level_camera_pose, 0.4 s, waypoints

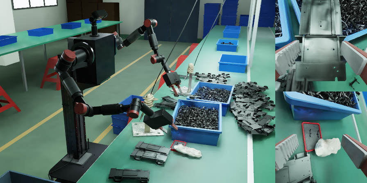R 190 768 1463, 67 69 27, 72 -51 -47, 69. L 303 726 1965, 41 77 -48, -62 -15 -77, 64. Camera 894, 0 34 94, 100 0 0
R547692616567569527572449453069 L576682741541577452438485423064

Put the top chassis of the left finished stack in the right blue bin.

R547692616567569527572449453070 L581684706547578458446488417042
